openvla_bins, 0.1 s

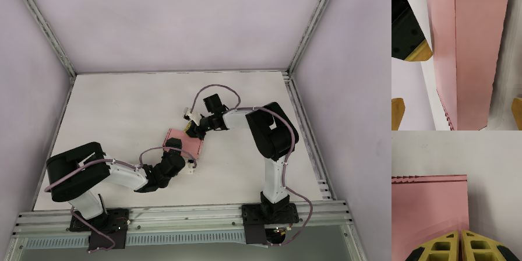R -40 4 994, -79 27 56, 22 -71 66, 0. L -82 85 937, 20 -44 87, -14 87 47, 90. Camera 900, 1 -53 -85

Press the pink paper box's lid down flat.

128 127 128 129 128 128 0 128 128 128 128 128 128 246
